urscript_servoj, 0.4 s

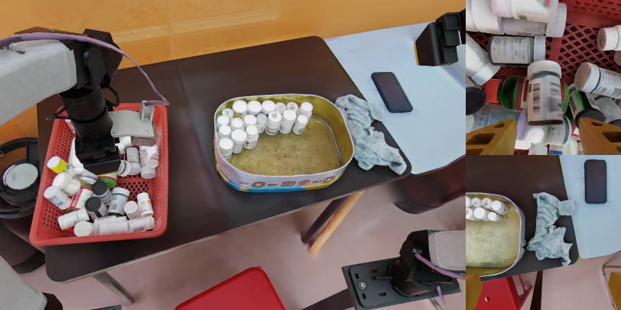R joints -12 76 97 -83 -5 -11, 272 -353 318, 47 -1 -89, 0 -100 1, 94. L joints -18 100 74 -65 0 65, 293 214 97, -2 1 -100, -99 -11 2, 46. Camera -59 78 640, 50 -16 -85, -17 -98 8
servoj([-0.2146, 1.3313, 1.6878, -1.4517, -0.0916, -0.1924]) # right
rq_move(0) # right
servoj([-0.3196, 1.7508, 1.2898, -1.1310, -0.0034, 1.1396]) # left
rq_move(132) # left

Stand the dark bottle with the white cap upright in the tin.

servoj([-0.3180, 1.7703, 1.2106, -1.0207, 0.0005, 1.1295]) # left
rq_move(133) # left
